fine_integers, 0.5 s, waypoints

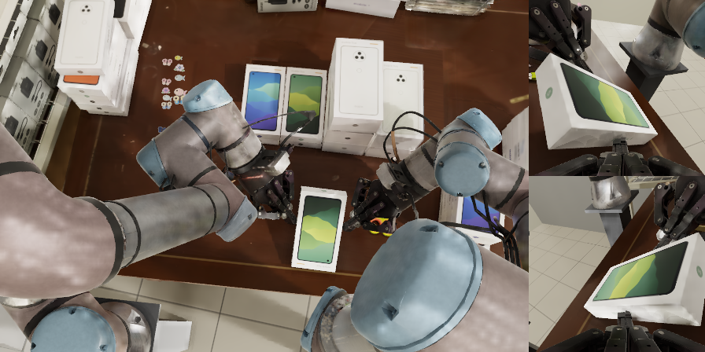R 268 -165 68, -47 58 -66, 87 43 -24, 0. L 270 -44 65, -49 -56 -67, -85 47 24, 0. Camera 63 -15 1015, 29 3 -96, 10 -99 0
26813,-16498,6814,-13275,-18943,-2901,23,27035,-4426,6525,12802,-19315,2631,33

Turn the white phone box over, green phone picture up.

29102,-16646,5164,-13041,-21788,-5305,0,29299,-4876,4962,12469,-22108,5125,24
